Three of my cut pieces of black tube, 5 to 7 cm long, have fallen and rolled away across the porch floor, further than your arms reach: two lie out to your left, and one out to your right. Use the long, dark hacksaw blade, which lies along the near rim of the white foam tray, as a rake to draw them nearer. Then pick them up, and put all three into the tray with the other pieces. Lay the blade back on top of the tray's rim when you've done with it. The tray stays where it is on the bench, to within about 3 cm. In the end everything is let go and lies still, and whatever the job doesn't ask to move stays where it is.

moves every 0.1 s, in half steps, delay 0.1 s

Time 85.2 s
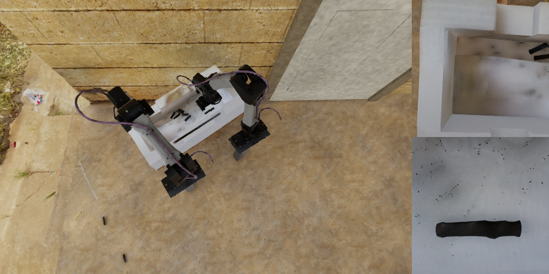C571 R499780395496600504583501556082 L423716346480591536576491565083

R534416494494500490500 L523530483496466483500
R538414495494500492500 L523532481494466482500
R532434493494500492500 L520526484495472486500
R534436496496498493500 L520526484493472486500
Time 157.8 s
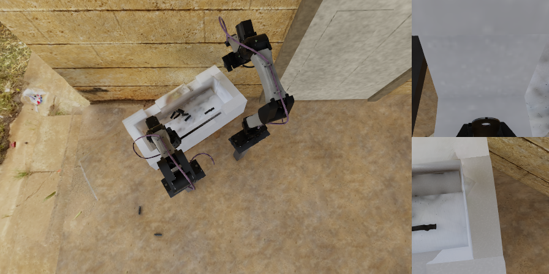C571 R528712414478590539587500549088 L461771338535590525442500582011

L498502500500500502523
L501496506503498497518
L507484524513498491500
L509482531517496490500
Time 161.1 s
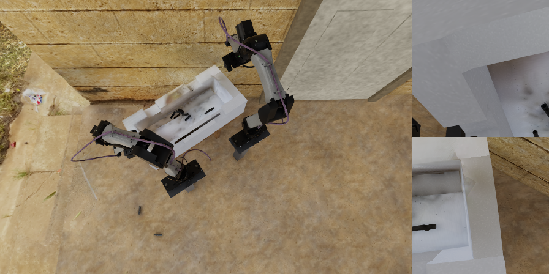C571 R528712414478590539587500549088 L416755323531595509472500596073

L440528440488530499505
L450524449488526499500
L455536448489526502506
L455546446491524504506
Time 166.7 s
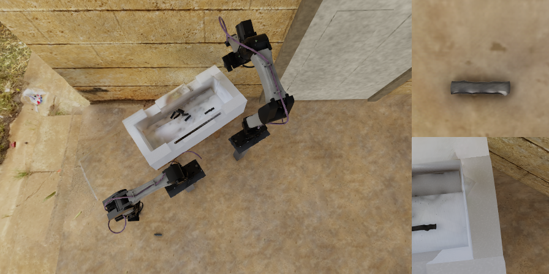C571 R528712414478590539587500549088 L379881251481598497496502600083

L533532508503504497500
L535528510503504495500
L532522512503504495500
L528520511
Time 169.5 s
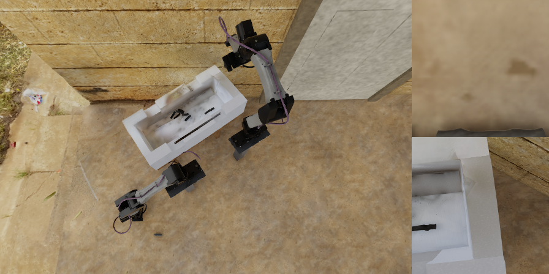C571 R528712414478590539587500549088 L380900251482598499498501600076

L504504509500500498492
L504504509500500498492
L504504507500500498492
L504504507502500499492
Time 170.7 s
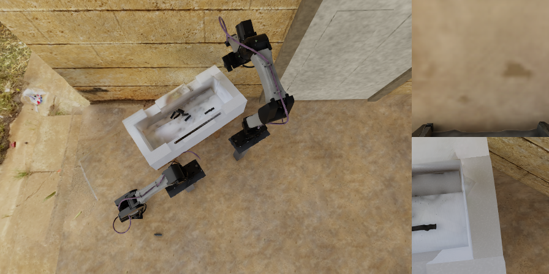C571 R528712414478590539587500549088 L380900251482598500498500600053

L506504501
L506504501
L506504501
L506504501
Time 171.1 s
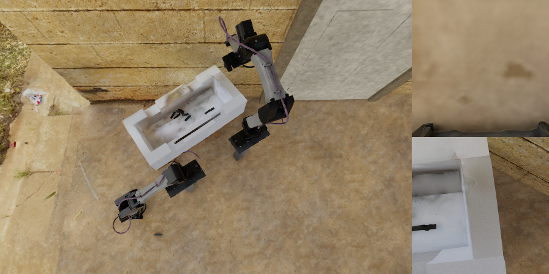C571 R528712414478590539587500549088 L380900251483598500498500600053

L506504501
L508504502
L506504501
L508504502
L506504501
L506504501
L506504501
L506504501
L489470493
L471436485
L462396487
L439360481497504503500
L416374465493504513500
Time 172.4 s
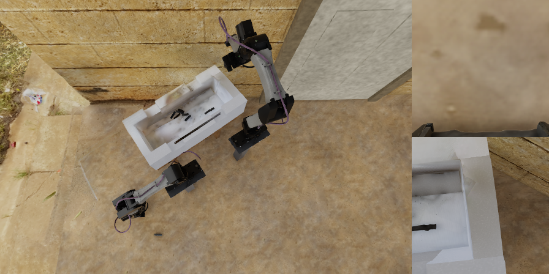C571 R528712414478590539587500549088 L386894256491600504498495600053

L421364477491506519500
L454362501494508515500
L493348531498512508500
L489342538498514510500
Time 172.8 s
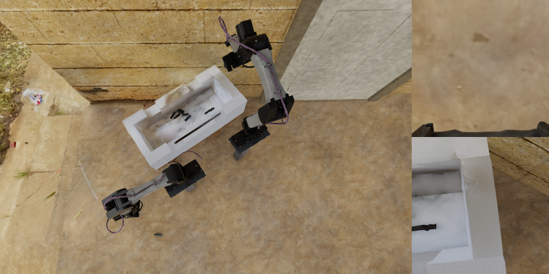C571 R528712414478590539587500549088 L385876258492600505501495600053

L468336529496514518500
L459332525495514521500
L462334528497514520500
L474338533498514518500
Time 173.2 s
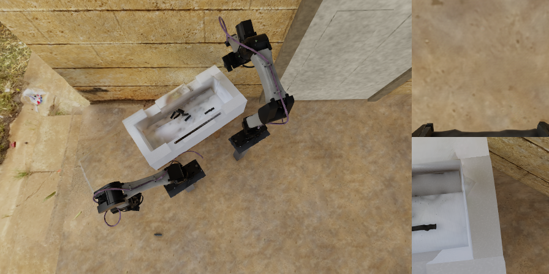C571 R528712414478590539587500549088 L387853267491599506509495599053

L484340539499514514500
L494342544499514512500
L501344548502514511500
L507346549502514509500
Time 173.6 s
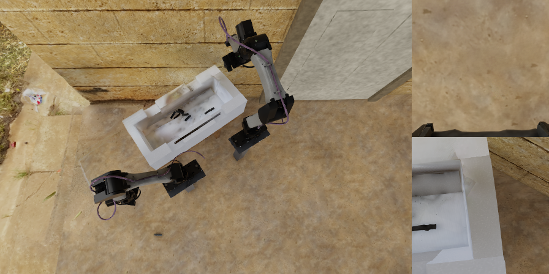C571 R528712414478590539587500549088 L388831275487599507517495598053

L512348552503512505500
L518348554503512503500
L525350557504512501500
L534352557504512499500
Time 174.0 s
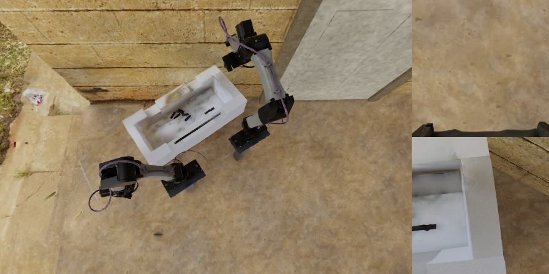C571 R528712414478590539587500549088 L390808283485598509525495597053

L542356557505512497500
L548358559505510495500
L552360560505510495500
L551358562505510495500
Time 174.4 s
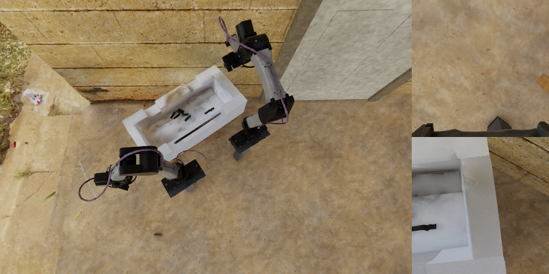C571 R528712414478590539587500549088 L394787293486598512532493595053

L552358566505514495500
L556360569503514497500
L570374576501518496500
L583388582499520496500
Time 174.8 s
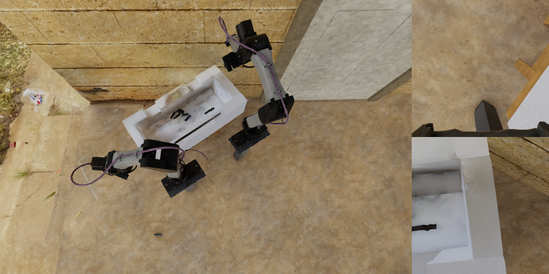C571 R528712414478590539587500549088 L400767306488598514541492591053

L583414573497518495500
L576434559495514497500
L566450549492510498500
L544458529493506502500
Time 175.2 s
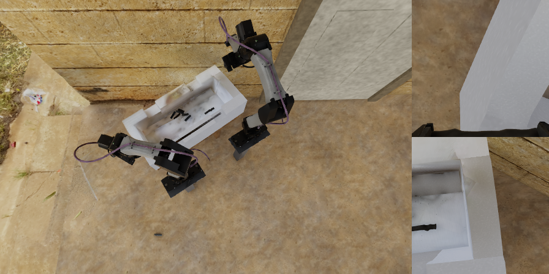C571 R528712414478590539587500549088 L414758319496599515553490584053

L540464532494506507500
L540468538494508509500
L548470550495514511500
L534470539497508512500
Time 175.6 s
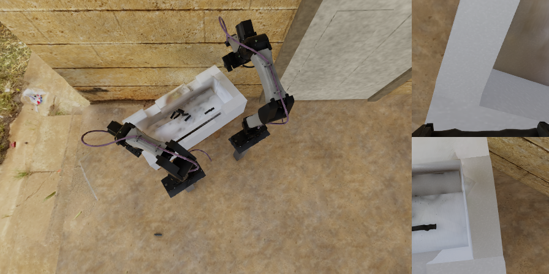C571 R528712414478590539587500549088 L423756328501599510561491579053

L530474536497506512500
L533478541497508512500
L543484551497512512500
L531486540500508510500
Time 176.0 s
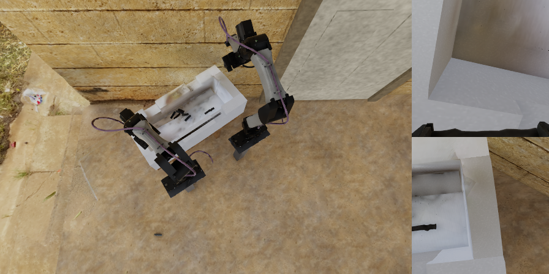C571 R528712414478590539587500549088 L432756336501600507568494573053

L527488541498506508500
L530488548500508510500
L539490559498512510500
L530490546502510509500
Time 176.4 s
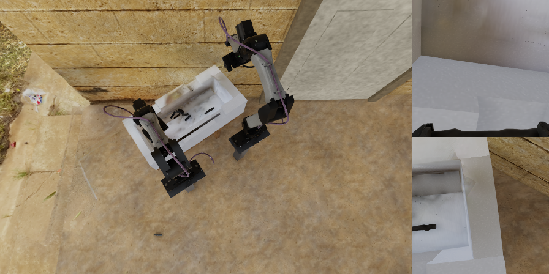C571 R528712414478590539587500549088 L441758343503600502575496567053

L523494549502506509500
L526498554504508509500
L538502567504512509500
L526498554506510508500
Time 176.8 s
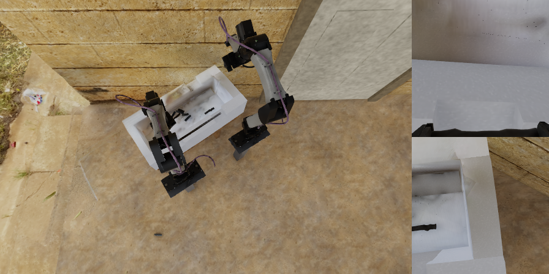C571 R528712414478590539587500549088 L449761350504600498580498560053

L515514549508504508500
L510532545508502508500
L515550549508502508500
L512540538508502508500
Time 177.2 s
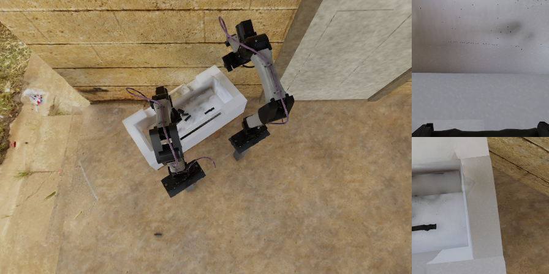C571 R528712414478590539587500549088 L454767356504600496582499557053

L503546530510500509500
L495554528512498509500
L497570528510498509500
L496556526510500509500
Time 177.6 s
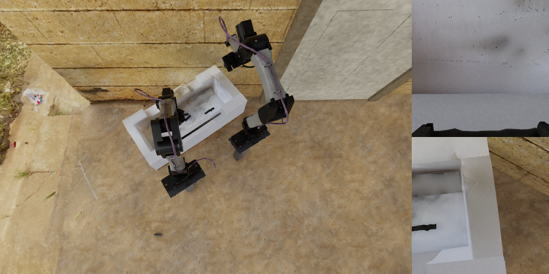C571 R528712414478590539587500549088 L456778358504600495582500557053

L492552527513500507500
L486548525515500508500
L487550521513500507500
L488546518511500507500
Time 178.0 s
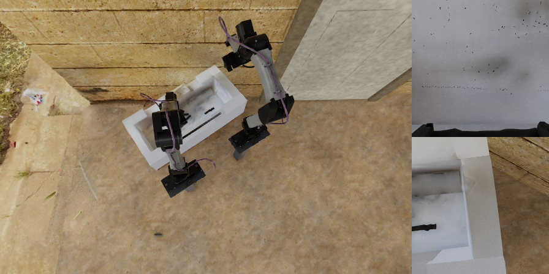C571 R528712414478590539587500549088 L457788359504600495582500557053

L487532520513500507500
L487518520513500507500
L488514518511500507500
L488510516508500508500
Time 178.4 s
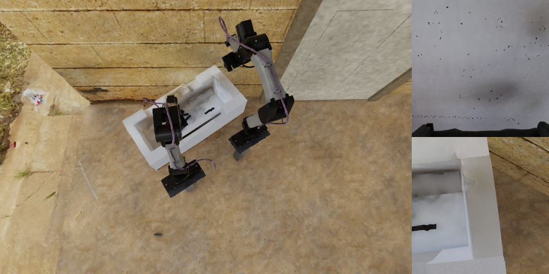C571 R528712414478590539587500549088 L457794360503600497582499557053

L487512509506500508500
L488510505506500508500
L486510505506500508500
L486510507506500508500
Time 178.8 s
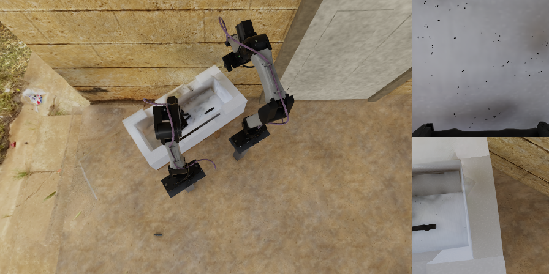C571 R528712414478590539587500549088 L457797361503600498582499558053

L486506507506502508500
L486498507506502508500
L486494505504502507500
L486492505504502507500
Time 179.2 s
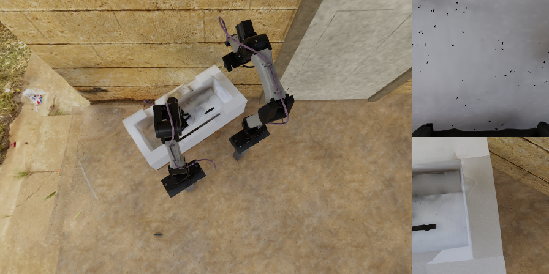C571 R528712414478590539587500549088 L457799361503600498582499558053

L486492505504502507500
L486492505504502507500
L488492505504500507500
L488492505504500507500
L489492504505500505500
L491492504503500505500
L493494504
L499494506
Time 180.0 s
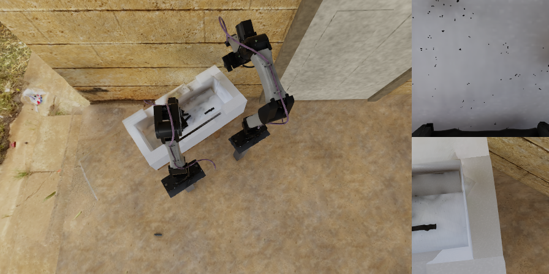C571 R528712414478590539587500549088 L456799361499600499582501557053

L503494505
L503496505
L503496503
L505498503
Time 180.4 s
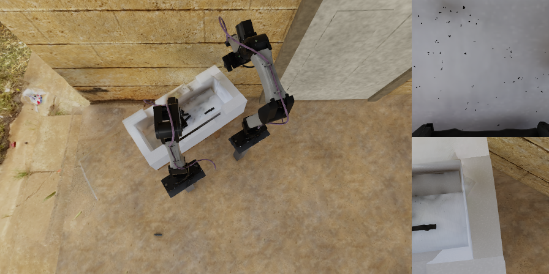C571 R528712414478590539587500549088 L455798361499600500582501557053

L505498503
L505498503
L503498503
hold
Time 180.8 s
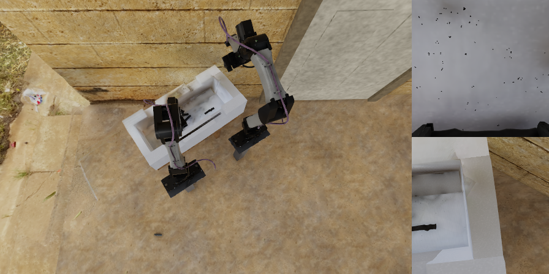C571 R528712414478590539587500549088 L455798362499600500582501557053

hold
hold
hold
L500500500500500500516
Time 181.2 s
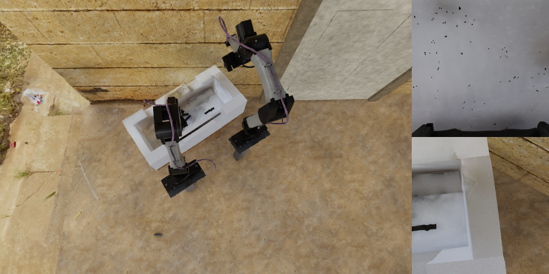C571 R528712414478590539587500549088 L456798362500600500582500557053

L500500500500500500516
L500500500500500500510
hold
hold
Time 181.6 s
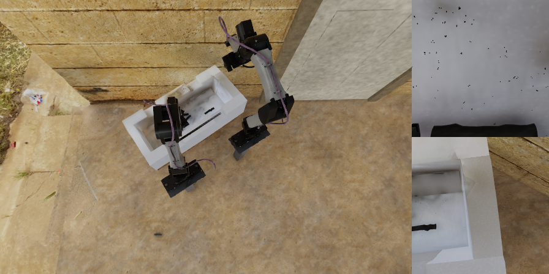C571 R528712414478590539587500549088 L456798362500600500582500557068

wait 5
L500462500
L500422500
L499386498
L496372489
L490372465492500500500
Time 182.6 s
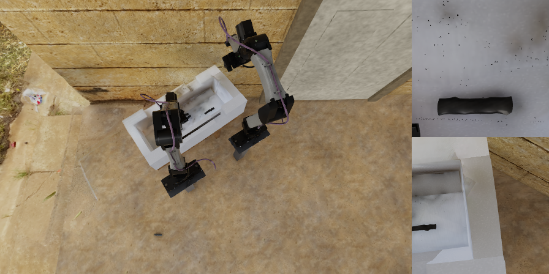C571 R528712414478590539587500549088 L455782365499600506582497557068

L484374445486500499500
L466388418486492499500
L452400400486484499500
L448440391484478498500
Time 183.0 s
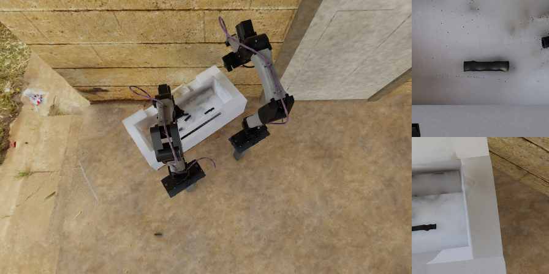C571 R528712414478590539587500549088 L449761358498600506579497562068

L452472398484476498500
L456496409485476501500
L470508429488484499500
L468510429490484500506
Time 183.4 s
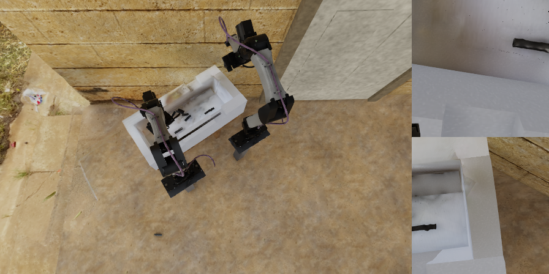C571 R528712414478590539587500549088 L441756345499600503568499573068

L461510429491482502506
L451512420491476502500
L464510436491482502500
L464510436491484502500
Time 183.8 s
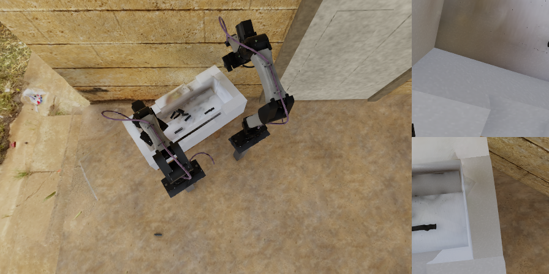C571 R528712414478590539587500549088 L433756335498600502557500582074

L460512433491482502500
L453512421491476502500
L464512436491484502500
L468514437493484502500
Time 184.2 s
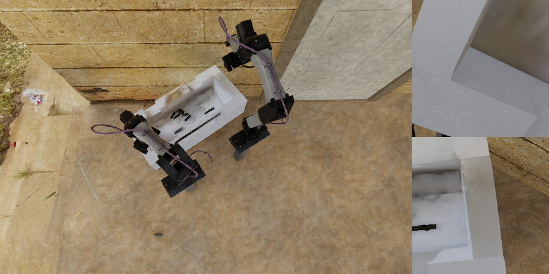C571 R528712414478590539587500549088 L426756325497600501545501589074

L464518434493482502500
L455520421493476502500
L463518442493484502500
L466522443493484502506
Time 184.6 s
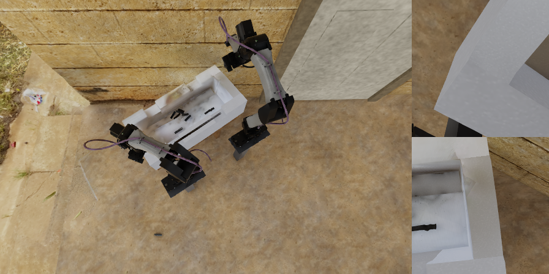C571 R528712414478590539587500549088 L420756314496600499532502595074

L463530438493480502506
L458538426493474502500
L470534446494482501500
L471538450493484502500
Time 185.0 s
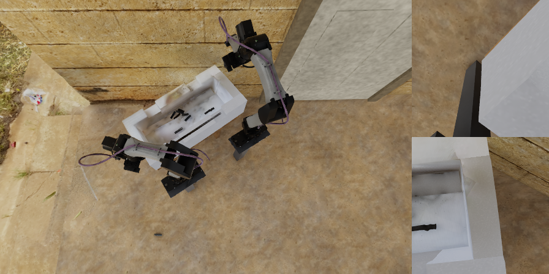C571 R528712414478590539587500549088 L415759305495600498518503598079

L470544444495480503500
L467554430495472503500
L469562425495470503500
L469566431495470503500
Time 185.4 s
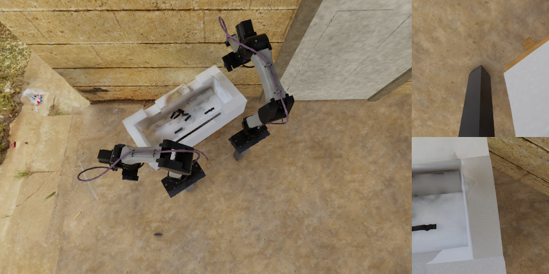C571 R528712414478590539587500549088 L411765295495600496504504600079

L469568431495470505500
L476550453495480505500
L480554454495482505500
L485562451495480505500
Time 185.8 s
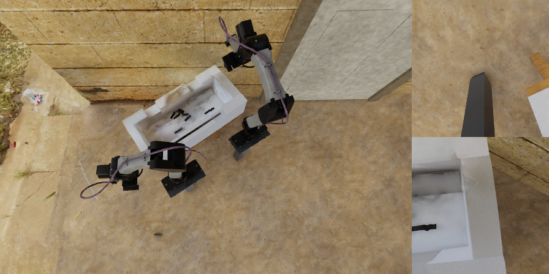C571 R528712414478590539587500549088 L408772287494600495490504599079

L490578440495472503500
L493566451495478503500
L490564455495478505500
L490568455494478507500
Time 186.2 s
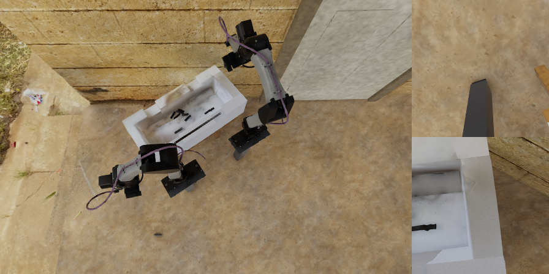C571 R528712414478590539587500549088 L407781279494600494477504597079

L497584446495472505500
L500570457495476503500
L496568458495476505500
L494570455494476507500
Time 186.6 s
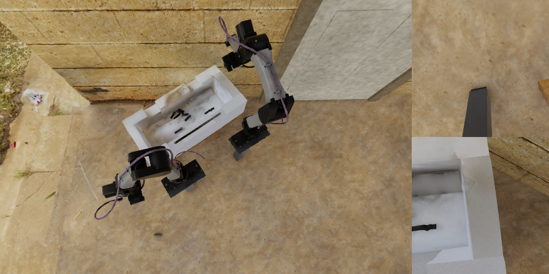C571 R528712414478590539587500549088 L408791273495600493466505594079

L502584449495472505500
L505570460495476505500
L502568459494476507500
L499568454494474509500
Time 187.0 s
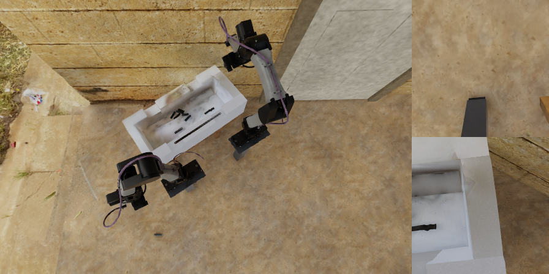C571 R528712414478590539587500549088 L408801267495600492454504589079

L504582448495470505500
L505568460495476503500
L501566461495478505500
L495566453492476508500
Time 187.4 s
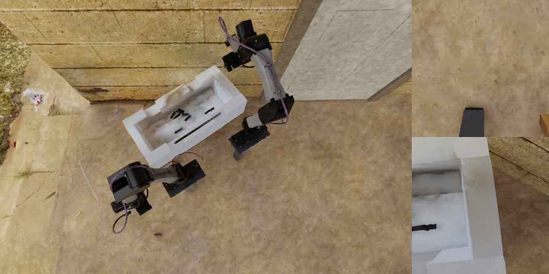C571 R528712414478590539587500549088 L410812261496600492444504583079

L497578446492470506500
L498564456492476506500
L498562456492476506500
L499566452492474506500
